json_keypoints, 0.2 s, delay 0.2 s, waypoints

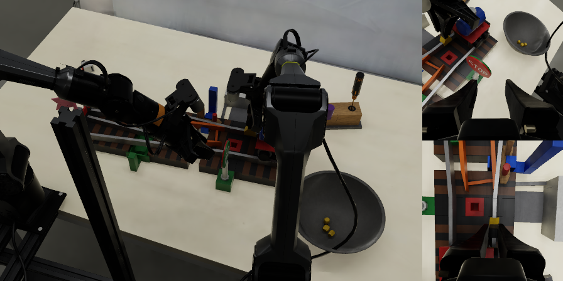R 375 -100 93, -4 28 -96, 99 16 0, 12. L 189 -59 185, 35 -60 -71, -69 -68 24, 40. Camera -360 -317 960, 57 25 -78, 40 -92 0
{"right": {"points": [380.3, -133.8, 208.3, 359.1, -102.5, 93.3, 391.0, -97.2, 93.4]}, "left": {"points": [147.1, 13.3, 270.2, 168.9, -79.8, 191.7, 210.1, -38.8, 177.4]}}

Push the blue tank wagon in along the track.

{"right": {"points": [379.9, -132.9, 208.6, 365.1, -101.5, 93.3, 384.8, -98.3, 93.4]}, "left": {"points": [158.8, 11.3, 276.1, 182.5, -79.1, 195.0, 223.2, -36.9, 182.1]}}
